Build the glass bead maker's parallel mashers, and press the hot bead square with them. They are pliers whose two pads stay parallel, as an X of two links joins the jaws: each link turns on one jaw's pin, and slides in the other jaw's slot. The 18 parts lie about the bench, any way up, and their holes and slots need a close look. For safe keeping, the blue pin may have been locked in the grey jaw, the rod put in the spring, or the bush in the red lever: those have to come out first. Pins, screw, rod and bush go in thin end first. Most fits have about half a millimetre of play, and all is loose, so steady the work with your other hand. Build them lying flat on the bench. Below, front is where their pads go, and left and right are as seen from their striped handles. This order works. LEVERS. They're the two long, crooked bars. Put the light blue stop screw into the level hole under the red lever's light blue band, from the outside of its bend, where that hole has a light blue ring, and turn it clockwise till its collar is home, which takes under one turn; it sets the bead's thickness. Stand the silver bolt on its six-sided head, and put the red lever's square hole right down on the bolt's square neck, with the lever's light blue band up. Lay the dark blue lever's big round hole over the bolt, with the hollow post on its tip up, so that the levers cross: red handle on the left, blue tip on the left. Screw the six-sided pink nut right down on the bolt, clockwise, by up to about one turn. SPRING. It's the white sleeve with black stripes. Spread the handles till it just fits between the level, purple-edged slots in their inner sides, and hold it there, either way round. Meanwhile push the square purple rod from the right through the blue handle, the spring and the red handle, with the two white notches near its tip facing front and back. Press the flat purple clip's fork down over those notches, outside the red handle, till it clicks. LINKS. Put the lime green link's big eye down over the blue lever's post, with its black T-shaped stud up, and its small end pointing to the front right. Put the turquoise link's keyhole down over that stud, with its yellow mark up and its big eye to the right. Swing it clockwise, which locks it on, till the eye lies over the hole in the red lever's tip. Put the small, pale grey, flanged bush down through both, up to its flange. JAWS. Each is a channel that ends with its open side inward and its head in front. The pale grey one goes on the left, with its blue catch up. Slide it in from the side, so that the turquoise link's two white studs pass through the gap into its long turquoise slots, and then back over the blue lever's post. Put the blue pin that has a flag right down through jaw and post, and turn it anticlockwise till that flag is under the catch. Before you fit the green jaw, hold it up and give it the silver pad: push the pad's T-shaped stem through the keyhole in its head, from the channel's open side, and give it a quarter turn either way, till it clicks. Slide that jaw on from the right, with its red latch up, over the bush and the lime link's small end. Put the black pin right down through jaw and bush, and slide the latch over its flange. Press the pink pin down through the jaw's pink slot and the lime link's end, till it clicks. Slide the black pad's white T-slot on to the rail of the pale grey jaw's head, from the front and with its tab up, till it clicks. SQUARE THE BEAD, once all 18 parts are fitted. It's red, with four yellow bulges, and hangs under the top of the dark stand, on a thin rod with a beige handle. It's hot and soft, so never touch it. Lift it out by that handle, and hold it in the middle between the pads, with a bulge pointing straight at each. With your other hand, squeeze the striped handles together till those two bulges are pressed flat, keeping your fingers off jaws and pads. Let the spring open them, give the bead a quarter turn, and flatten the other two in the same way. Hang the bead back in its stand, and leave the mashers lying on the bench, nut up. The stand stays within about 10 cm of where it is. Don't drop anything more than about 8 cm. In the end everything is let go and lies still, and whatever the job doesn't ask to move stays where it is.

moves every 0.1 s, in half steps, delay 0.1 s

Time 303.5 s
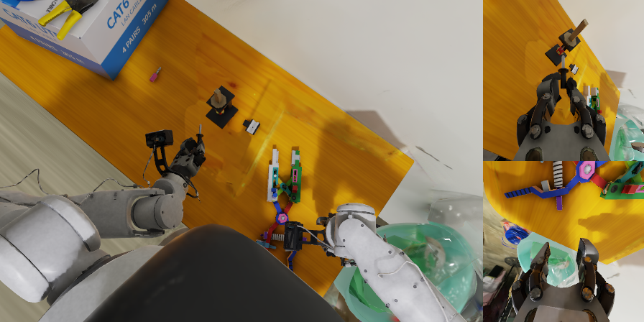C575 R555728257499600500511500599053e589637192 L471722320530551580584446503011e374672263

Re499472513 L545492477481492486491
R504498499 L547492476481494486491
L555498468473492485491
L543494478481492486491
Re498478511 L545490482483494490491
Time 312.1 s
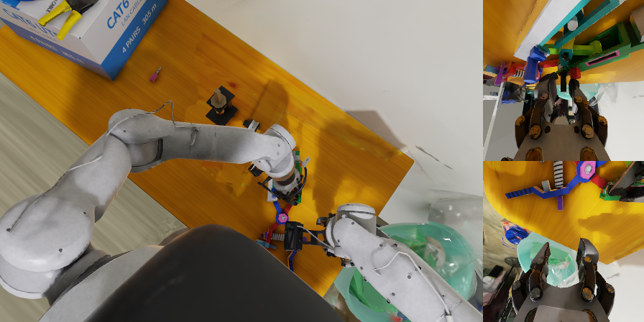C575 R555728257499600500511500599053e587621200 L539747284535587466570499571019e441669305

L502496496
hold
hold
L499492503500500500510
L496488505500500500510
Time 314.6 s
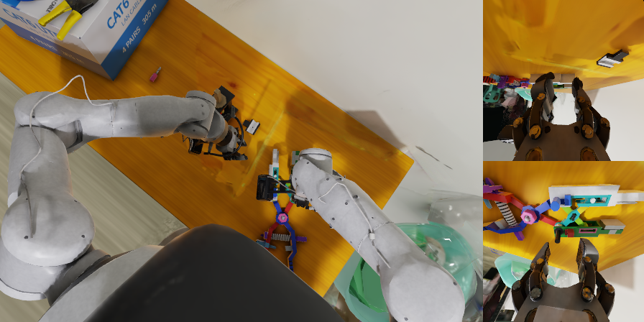C575 R540740289500600500510500600053e566633229 L500744320544589489517503598032e400657309

Re491484508 L440508550499476503500
R506500501 L461504531501486502500
R503500501 L459504532499484503500
L453504541498478501500
L439508553499474503500e469490487
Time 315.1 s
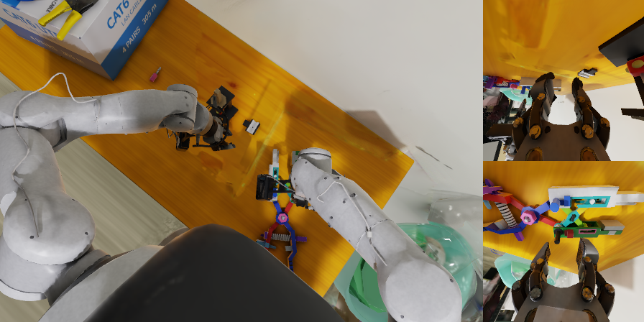C575 R540740289500600500510500600053e565632230 L489745329544590496500504600032e394653308

L458506535501484502500e479496490
Re491484508 L459506532499484503500
Re491484508 L451504542499478503500
R504498502 L439506553501474504500
R500500500 L460504534501484502500
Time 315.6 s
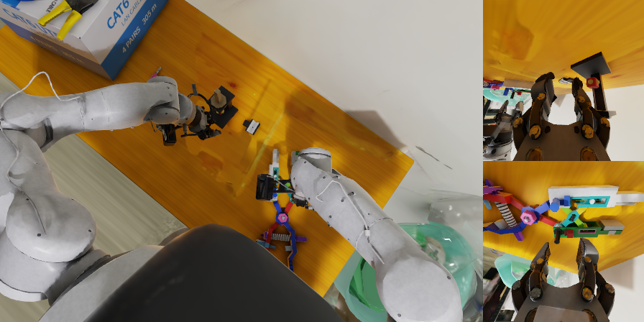C575 R540740289500600500510500600053e564630230 L477747340542591504481504598032e388650306

L460504534501484502505
L451504542499480503505
L438506551501476504500
Re490486507 L460504534501484502500
Re490486507 L460506534499484503500
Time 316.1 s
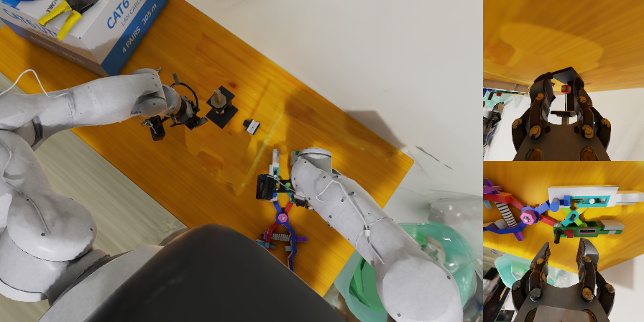C575 R539741289499600500510500600053e564630231 L465748350539592511465503594036e385647305

R504500499 L451506542498478501500
L439506553499474503500
L457504533501484504500
L460502534502484503500e492508491
L451504542501478502500e492510488
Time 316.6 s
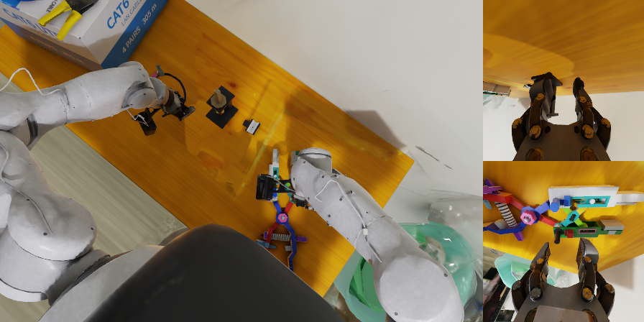C575 R540741289500600500510500600053e563629231 L455749359535592517450503586036e384646304

Re490488507 L440508550499474503500
Re490486507 L461506531498484501500
L462504533498484501500
L452506540499478503500
L441506549501476504500
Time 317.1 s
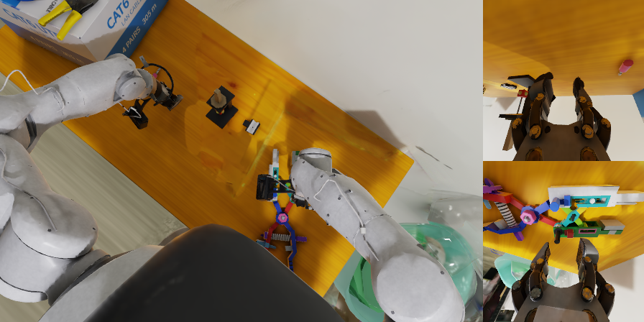C575 R540741289500600500510500600053e562627232 L443750369530593522435503576036e383648303

L463504532500484500500e501520490
L465502533500484500500e502526489
L457506536498480501500
L452506540499480503500
Re492490506 L465502533501484502500
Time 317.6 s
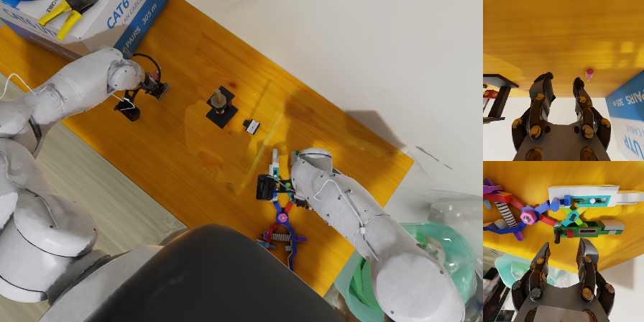C575 R540741289500600500510500600053e562627232 L431752379524594526423502564036e384652302

Re490488507 L482500519500490500500
L485500517500492500500e506522491
L483500518500492500500e508526490
L483502514499490498500
L485502513500492500500
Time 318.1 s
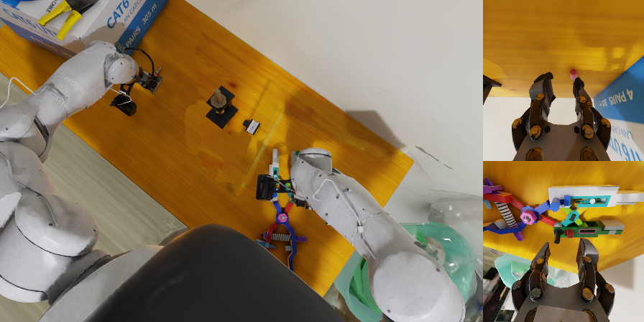C575 R540741289500600500510500600053e561626233 L426752384520594528418501557036e386656301

L488502511
L491500511500496500500
L492500510500494500500e507516496
L492500510e507518493
Re492490506 L493502507500496500500
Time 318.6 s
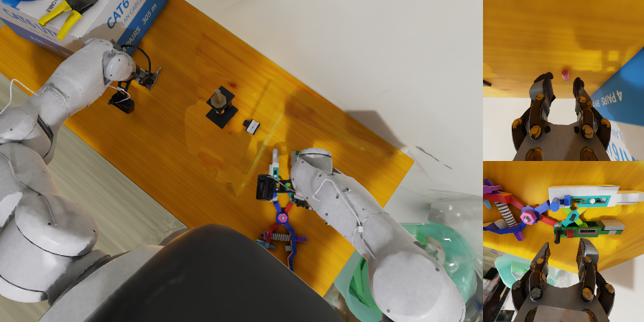C575 R540741289500600500510500600053e561625233 L423752387519594529415500553036e387657301

Re490490507 L492500506
hold
hold
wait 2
R500516500
R500530500
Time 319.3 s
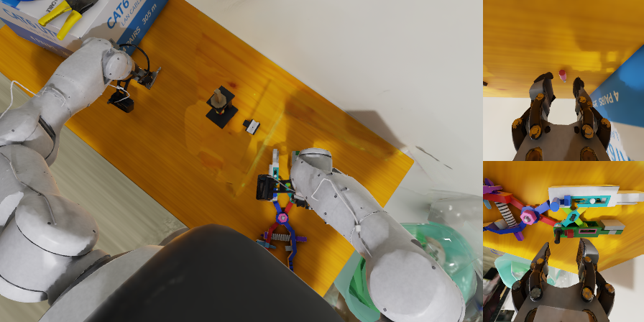C575 R540741289500600500510500600053e560625234 L421753388518594529414500552036e388659301

R499534498
R499524498
R500518500500498500494
R500516500500498500494
R499516498500500500494
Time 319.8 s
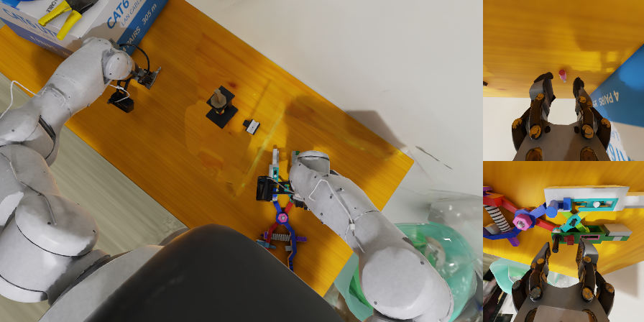C575 R540747289500600500509500600050e559629234 L421753388518594529414500552036e388659301

R499516498
R500514500
R500510500
R499504498500500500494
R499502498500500500494
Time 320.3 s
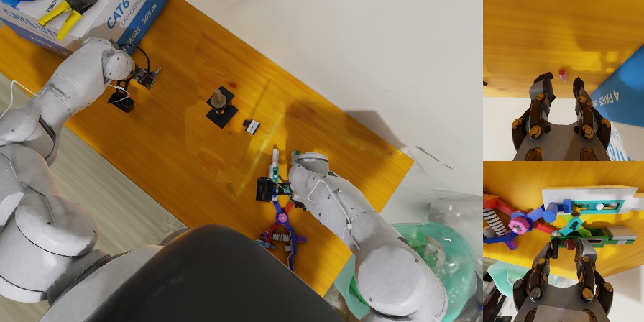C575 R540750289500600500510500600045e558631235 L421753388518594529414500552036e388659301

R499502496498500501488
R500502493500500500491
R499502496500500500487
R501500494500500500490
R501500497500500500492
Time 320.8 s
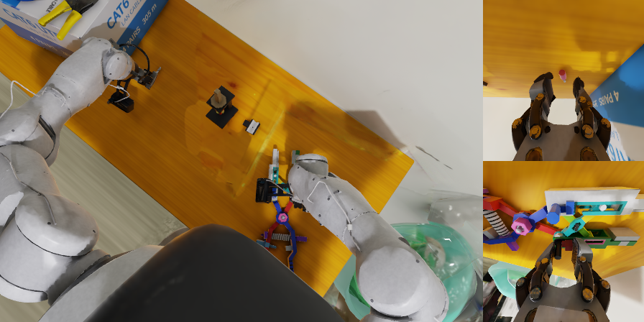C575 R540750288499600500510500600032e558631235 L421753388518594529414500552036e388659301

R501502497500500500494
R502502499499500498494
R502502499499500498504
hold
hold
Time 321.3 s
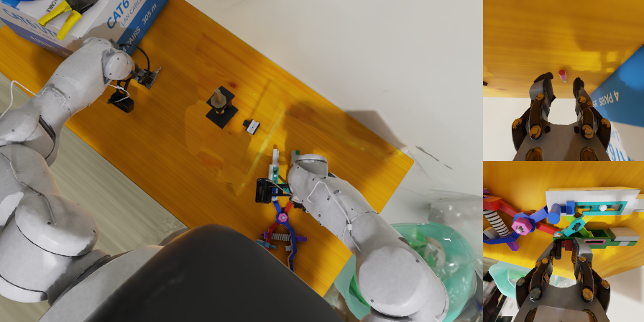C575 R540750288500600500510500600032e558631235 L421753388518594529414500552036e389659301

hold
R502500499500500500514 L505510504489490505495
R501500497500500500508 L510520508477482513495
R501486497500500500509 L518524512484486508489
R501474502 L514524514495494503492
R499476506 L502520506498498501495
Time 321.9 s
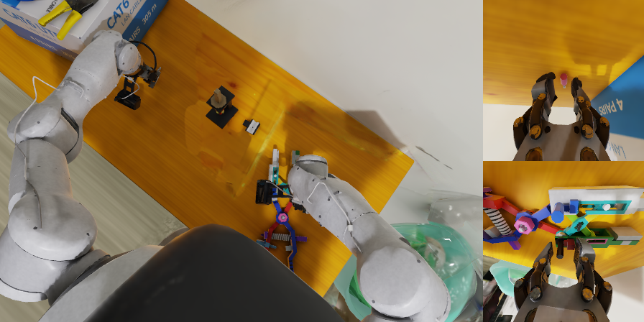C575 R540749287500600500509500600042e559630234 L423757389510597520410500544027e399662305

R498478504 L502508503500498500481
R497476502 L498502501500500500482
R499476506 L500502500500500500491
R499480506 L500502500500500500494
R498482504 L500500500501500502494
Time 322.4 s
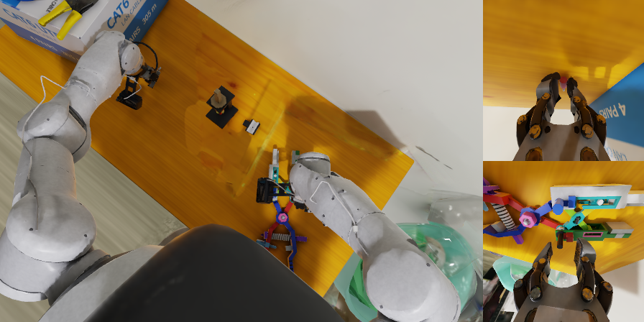C575 R540744287500600500510500600044e559626234 L423759390510598520410500543013e402663306

R497484502 L499500498501500502494
R497484502
R498484504 L496502501
R498488504 L497500499
R498492504
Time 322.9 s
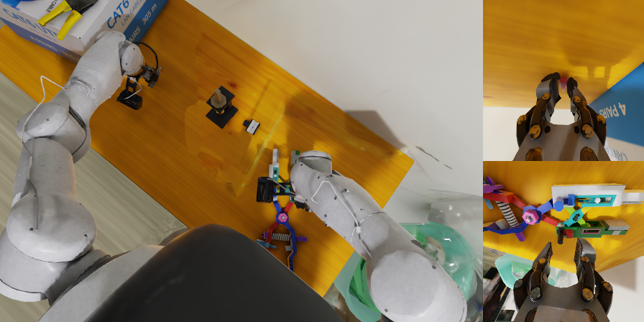C575 R540741287500600500510500600044e560624233 L423759390509597520410500543013e402663306

R498496504
R498496504
R498496504
R497496502
hold
hold
